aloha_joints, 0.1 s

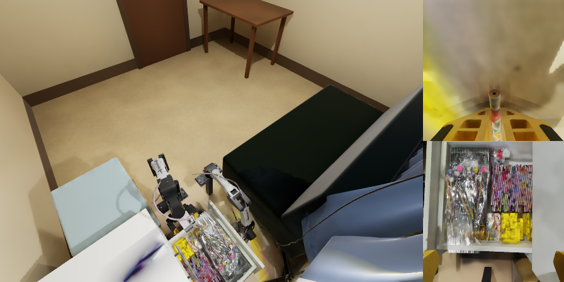R joints -12 77 98 -83 -6 -11, 281 -200 627, 48 1 -88, 2 -100 0, 94. L joints -1 178 110 -37 -5 19, 370 169 13, -25 10 -96, -35 -94 0, 6. Camera 586 -286 1636, -49 39 -78, 63 78 0
[-0.021, 3.099, 1.912, -0.646, -0.081, 0.327, 0.06, -0.202, 1.348, 1.714, -1.442, -0.101, -0.187, 1.00]

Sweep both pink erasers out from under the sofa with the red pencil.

[-0.024, 3.062, 1.876, -0.643, -0.099, 0.361, 0.00, -0.202, 1.348, 1.714, -1.442, -0.101, -0.187, 1.00]
